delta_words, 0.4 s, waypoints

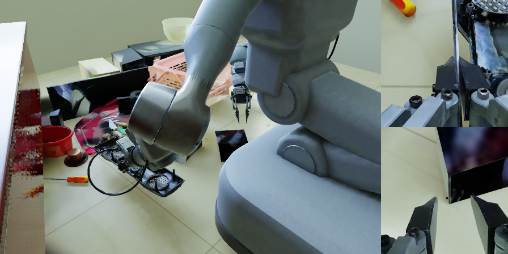R 223 663 1106, 3 77 -64, -98 15 13, 30. L -249 677 813, -54 68 50, 68 0 74, 3. Camera 780, 0 53 85, 100 0 0

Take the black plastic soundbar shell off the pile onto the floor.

R right 2 down 4 away 2 ccw 4 tipright 1 close 1 L left 6 down 14 near 4 tipaway 1 ccw 1 tipright 1 close 3
